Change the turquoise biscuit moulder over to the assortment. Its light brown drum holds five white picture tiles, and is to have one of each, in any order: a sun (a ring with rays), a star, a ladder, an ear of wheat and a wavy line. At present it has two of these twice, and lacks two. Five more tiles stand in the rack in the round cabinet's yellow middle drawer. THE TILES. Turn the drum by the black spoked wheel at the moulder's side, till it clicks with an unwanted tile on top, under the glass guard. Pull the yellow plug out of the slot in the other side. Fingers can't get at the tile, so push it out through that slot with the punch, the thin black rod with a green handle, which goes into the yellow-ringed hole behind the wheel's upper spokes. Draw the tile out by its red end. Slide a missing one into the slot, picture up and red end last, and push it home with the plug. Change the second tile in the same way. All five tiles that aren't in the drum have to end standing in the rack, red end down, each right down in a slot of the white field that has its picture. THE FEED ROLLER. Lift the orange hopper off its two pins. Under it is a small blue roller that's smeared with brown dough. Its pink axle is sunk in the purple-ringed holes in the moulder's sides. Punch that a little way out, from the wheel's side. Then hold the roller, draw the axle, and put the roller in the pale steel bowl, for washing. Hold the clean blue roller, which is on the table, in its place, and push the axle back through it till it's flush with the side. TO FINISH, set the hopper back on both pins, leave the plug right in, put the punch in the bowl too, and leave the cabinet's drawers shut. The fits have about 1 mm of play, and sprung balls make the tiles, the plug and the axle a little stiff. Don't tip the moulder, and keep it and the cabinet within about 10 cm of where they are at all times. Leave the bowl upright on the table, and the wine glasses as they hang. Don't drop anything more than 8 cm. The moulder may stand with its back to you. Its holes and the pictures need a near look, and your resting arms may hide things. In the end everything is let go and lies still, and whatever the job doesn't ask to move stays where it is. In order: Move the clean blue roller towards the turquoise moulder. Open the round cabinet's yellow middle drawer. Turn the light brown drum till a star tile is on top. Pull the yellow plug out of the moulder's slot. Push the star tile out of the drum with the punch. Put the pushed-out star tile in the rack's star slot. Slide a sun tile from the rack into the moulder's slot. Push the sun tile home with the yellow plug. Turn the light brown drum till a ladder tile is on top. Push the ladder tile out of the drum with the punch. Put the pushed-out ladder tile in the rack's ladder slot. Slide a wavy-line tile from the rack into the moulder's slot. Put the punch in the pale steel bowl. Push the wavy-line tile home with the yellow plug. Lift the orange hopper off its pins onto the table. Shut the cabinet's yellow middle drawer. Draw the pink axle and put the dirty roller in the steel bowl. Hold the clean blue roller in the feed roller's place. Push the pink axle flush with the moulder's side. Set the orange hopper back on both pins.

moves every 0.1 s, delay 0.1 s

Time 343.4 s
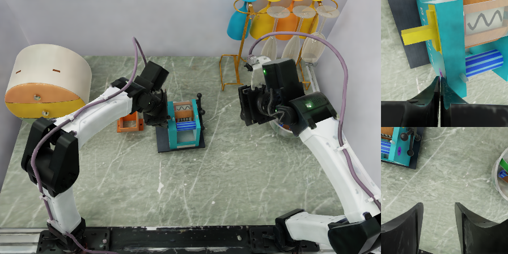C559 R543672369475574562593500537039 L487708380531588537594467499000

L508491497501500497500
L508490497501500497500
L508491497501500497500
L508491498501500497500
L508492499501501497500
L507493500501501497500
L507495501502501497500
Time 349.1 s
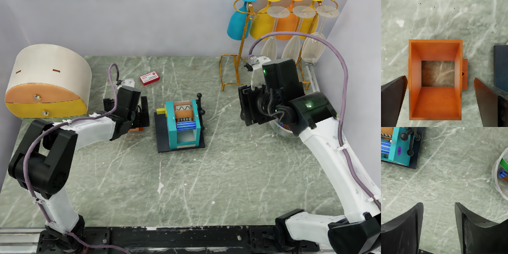C559 R543672368475574562593500537039 L453727397493568573599499510086

L497504497
L497505496
L496506495
L496506495
L497504496
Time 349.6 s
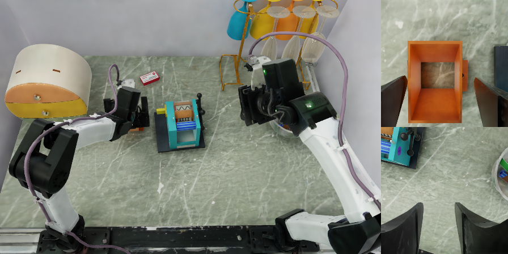C559 R543672368475574562593500537039 L453727397494567574600499510086

L498501499
hold
hold
hold
hold
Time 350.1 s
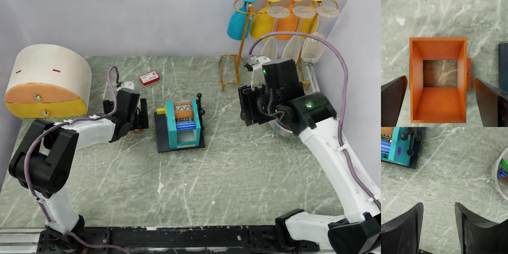C559 R543672368475574562593500537039 L452728397493567574600500509086

hold
L500499499500500499460
L500499499500500499460
L500499499500500500460
L500499500500500500460
L500499500500500500460
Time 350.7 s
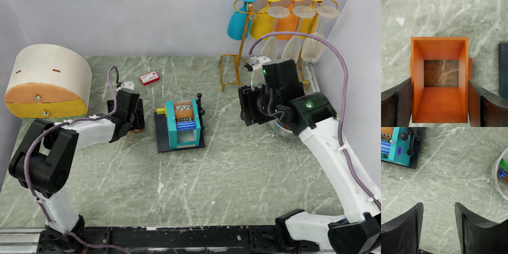C559 R543672368475574562593500537039 L452728397493567574600500509060

L500499500500500500460
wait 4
L497488491496499501490
L494478483492499503490
L497453476490498503490
L504429477491496502490
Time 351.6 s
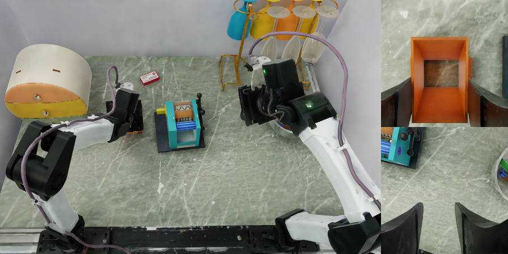C559 R543672368475574562593500537039 L451727393492571570600502509060

L514409482496495500490
L519404482498493500490
L533420479499493501490
L543436478499491502490
L560461479500492502490
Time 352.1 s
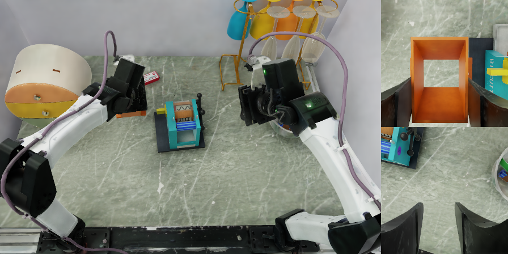C559 R543672368475574562593500537039 L460692390493570571599498512060

L572482483500492503490
L574500486500493504490
L571505489500494505490
L556501493503494504490
L544496497505495502490
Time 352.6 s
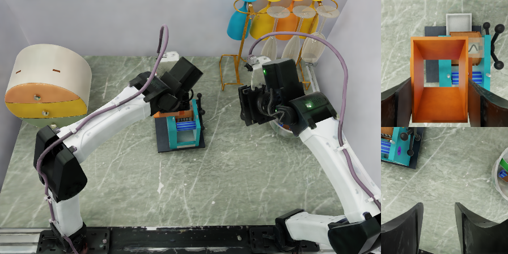C559 R543672368475574562593500537039 L491685385494570571599498511060

L525497500505495502490
L515500502505495501490
L506509502504496502490
L502516501503496503490
L502516501502497504490
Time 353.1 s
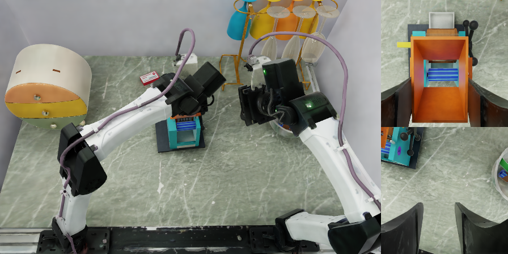C559 R543672368475574562593500537039 L500685384493568573599497512060

L502511500502498503490
L504503502503498502490
L504503502503498502490
L503503501503498502490
L503503501503498502490
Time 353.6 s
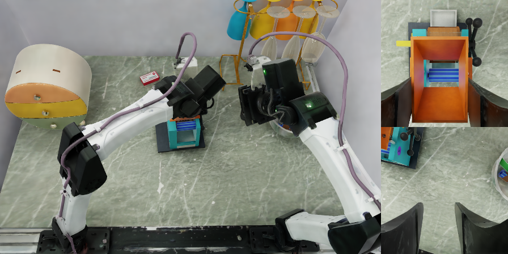C559 R543672368475574562593500537039 L500688384492569572599498513060

L503504501503498502490
L502504501
L501504502
L499502502
hold
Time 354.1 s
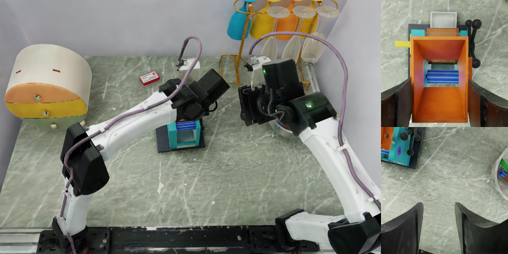C559 R543672368475574562593500537039 L501689384490567574599499515060

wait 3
L500501499499501499490
L501503499498502499490
L502505498498502500490
L501507497497503500490
L501507497497503500490
